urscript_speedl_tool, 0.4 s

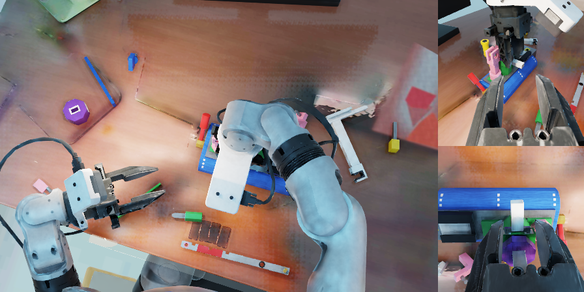R 26 878 180, -6 99 -10, -96 -3 27, 32. L -97 806 132, 94 15 32, 33 -5 -94, 32. Camera 961, 0 97 23, 100 0 0

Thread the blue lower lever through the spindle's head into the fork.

speedl(in_tool([0.002, -0.001, -0.054, -0.02, 0.00, 0.02]), a=5) # right
rq_move(155) # right
speedl(in_tool([0.039, -0.004, -0.036, 0.37, -0.09, -0.20]), a=5) # left
rq_move(157) # left
